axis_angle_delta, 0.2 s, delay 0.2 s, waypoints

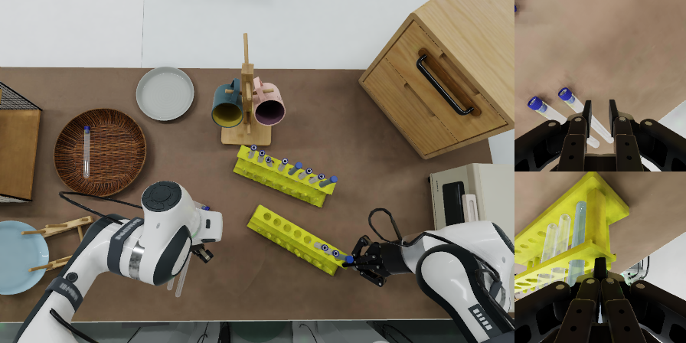R 341 -224 104, -22 62 -75, -94 -33 1, 0. L 376 182 63, -38 -3 -93, -65 -71 28, 22. Camera 464 36 897, 16 -3 -99, -1 -100 2

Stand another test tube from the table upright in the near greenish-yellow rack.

right position: -0.5 -0.2 -1.2; rotation: -0.17 -0.85 0.50 1.1; gripper: 0.0
left position: -1.2 2.3 -1.2; rotation: 0.69 0.27 0.68 20.9; gripper: 2.2
